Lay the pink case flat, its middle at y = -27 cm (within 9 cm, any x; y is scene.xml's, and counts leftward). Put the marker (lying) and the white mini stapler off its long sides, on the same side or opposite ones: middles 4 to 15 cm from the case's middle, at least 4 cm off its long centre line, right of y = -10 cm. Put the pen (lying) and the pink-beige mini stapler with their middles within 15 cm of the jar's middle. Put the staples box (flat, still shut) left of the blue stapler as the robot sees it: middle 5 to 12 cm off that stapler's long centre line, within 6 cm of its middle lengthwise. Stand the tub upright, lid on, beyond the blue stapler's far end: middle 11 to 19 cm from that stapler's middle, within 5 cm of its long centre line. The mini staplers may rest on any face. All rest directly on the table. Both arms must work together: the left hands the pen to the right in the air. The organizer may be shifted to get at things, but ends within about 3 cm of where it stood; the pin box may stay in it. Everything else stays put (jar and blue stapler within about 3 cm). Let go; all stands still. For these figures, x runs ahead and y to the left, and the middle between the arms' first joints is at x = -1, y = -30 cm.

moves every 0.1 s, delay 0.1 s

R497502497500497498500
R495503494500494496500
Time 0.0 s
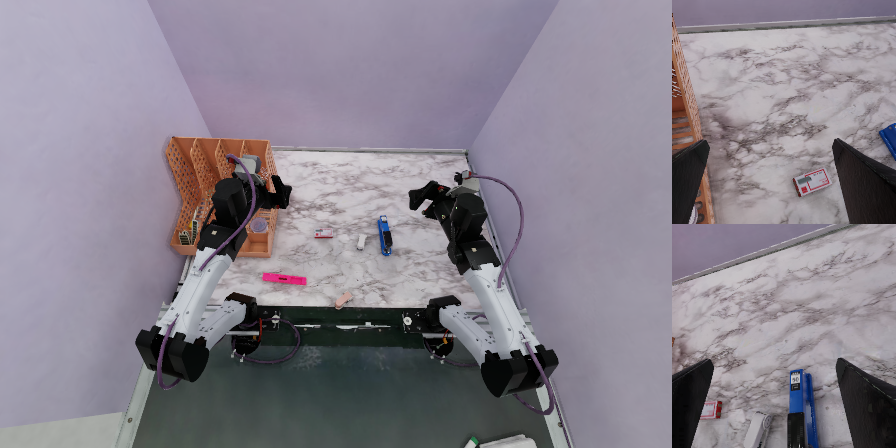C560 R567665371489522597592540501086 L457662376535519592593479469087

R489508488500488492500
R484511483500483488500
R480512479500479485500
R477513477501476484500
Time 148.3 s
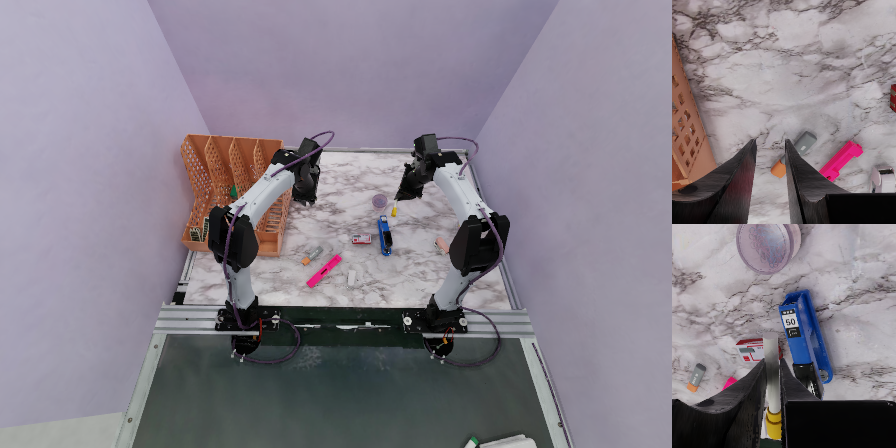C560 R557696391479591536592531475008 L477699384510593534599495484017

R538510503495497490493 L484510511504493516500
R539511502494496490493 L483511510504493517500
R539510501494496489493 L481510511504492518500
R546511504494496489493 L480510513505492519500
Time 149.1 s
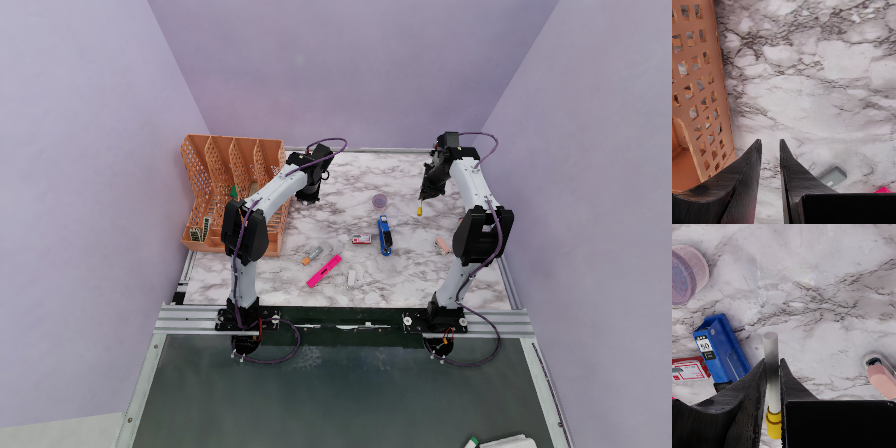C560 R579700394493594532596515478008 L474705390486591540598519492010

R539510501494497490493 L482508509504493518500
R539515500494498491493 L480508509504493519500
R538519500494497491493 L478507510505492521500
R539522501494497492493 L478506512506492522500
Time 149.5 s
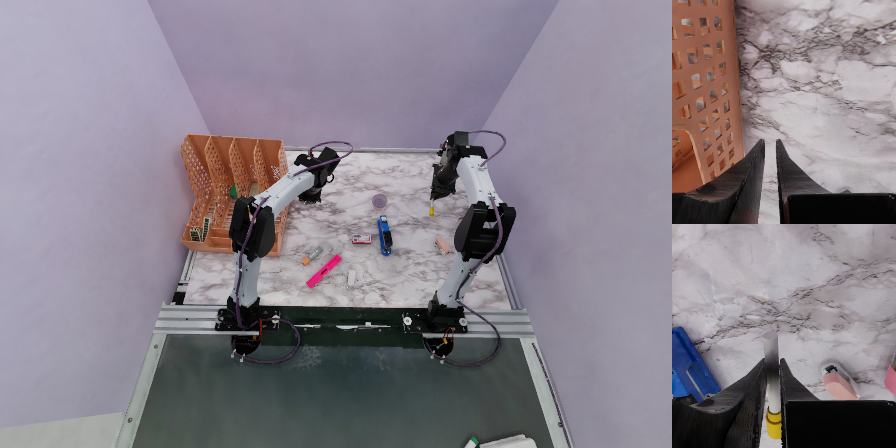C560 R590703396500595530598506480008 L472709393473587541595531497007

R537532502495498493493 L478509512506492521495
R531540502496498495493 L477511511505493521495
R524548501497498496493 L476511512505493520500
R516539499496499498493 L479505510505494516500
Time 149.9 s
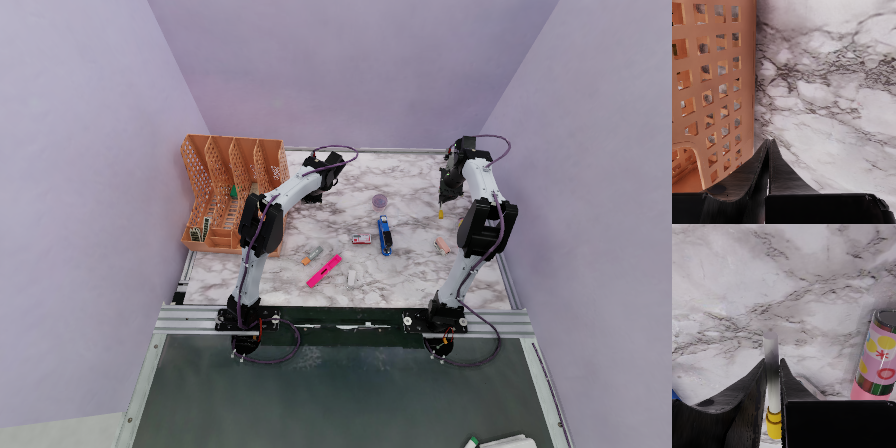C560 R600710396505596528598501481008 L470713396460581542590544502000

R515541501497499498493 L479509511505495513500
R515540502 L479512513504496511500
R515543500 L479516516504497509500
R513539498497500499493 L480522516503497509500
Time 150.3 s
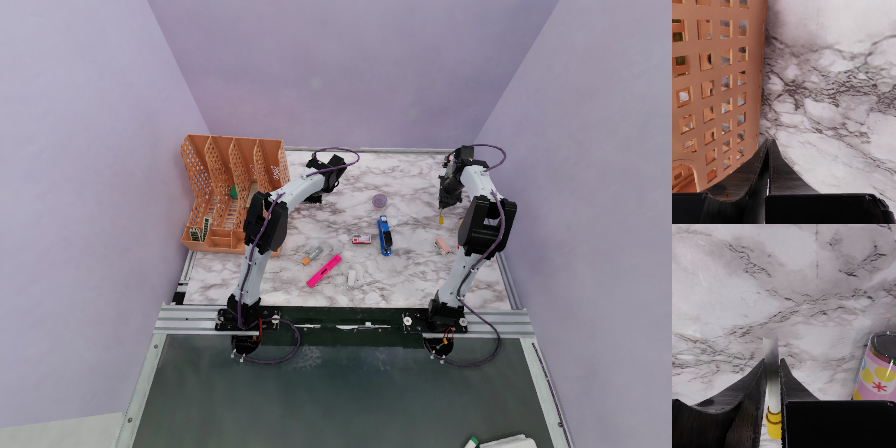C560 R603720396506596528598500482008 L469717399454577543587549505000

R509532499497500500493 L477522516502498508500
R506523499 L475520514502498508500
R504519498 L475518511501498509500
R504519495497500500493 L477516509501498509500
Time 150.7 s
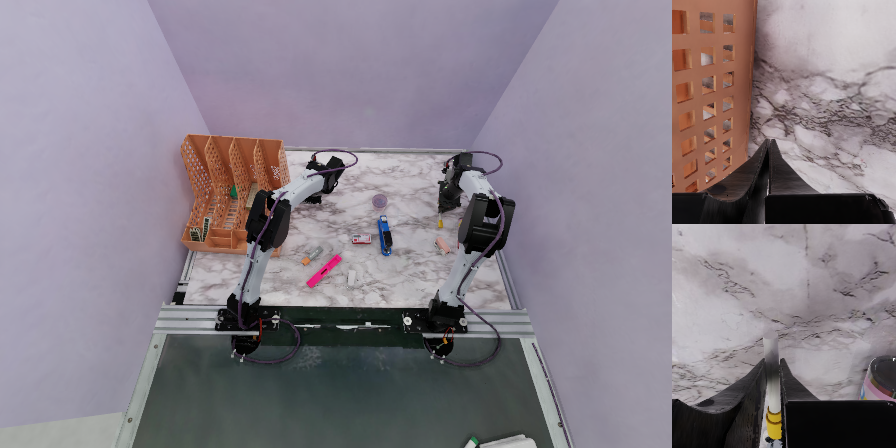C560 R605726397506596529598499482008 L468722403454577544587549506000

R503519493495501500493 L480513506500498509500
R503519492495501500493 L480511504500499508500
R503517493495501500493 L479510504500498508500
R503517493495501500493 L478510505501498508500
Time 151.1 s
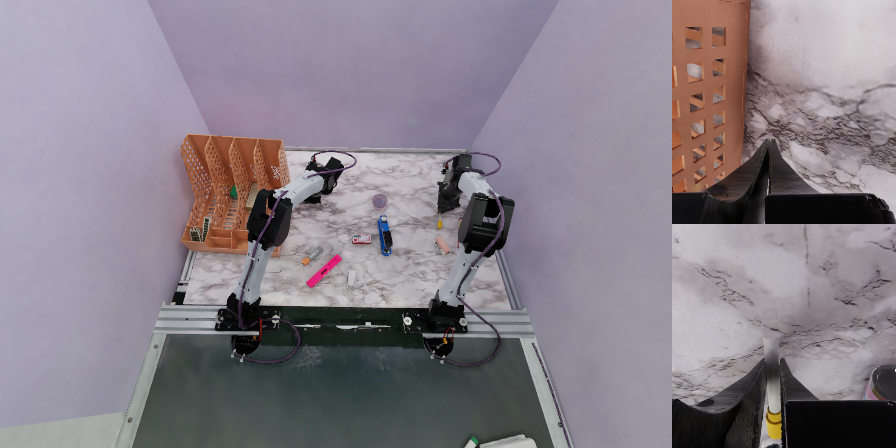C560 R606728398506595530598499482008 L467726405454576545587549506000

R503517492495501500493 L478512505500498508500
R503517491495501501493 L478511503500498508500
R503516491494501501493 L479510501499498509500
R503514491494501501493 L480508499499498509500
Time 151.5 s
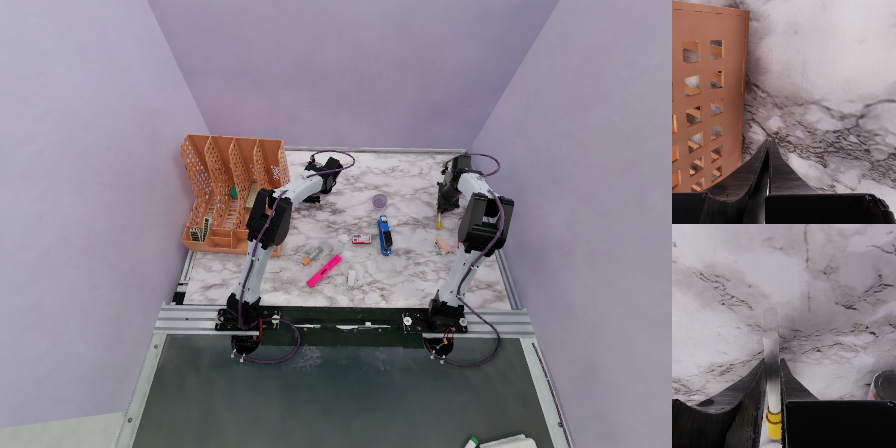C560 R606729398506595530598499482008 L466727407454576545587549507000

R503513492495501501493 L481506499499498509500
R503512492495501500493 L481505499499498508500
R503511492495501500493 L481504499500498508500
R502511492495501500493 L481503499500498508500
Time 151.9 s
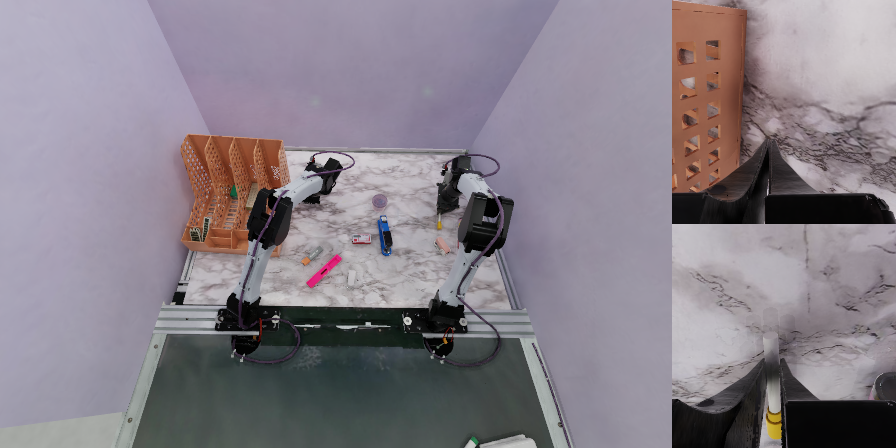C560 R606730398506595530598499482008 L466728407453576545587549507000

R502511492495501501493 L481503499500498508500
R503511492495501500493 L480503498500498508500
R502511492495501500493 L480503498499498508500
R502511492495501501493 L480503498499498508500
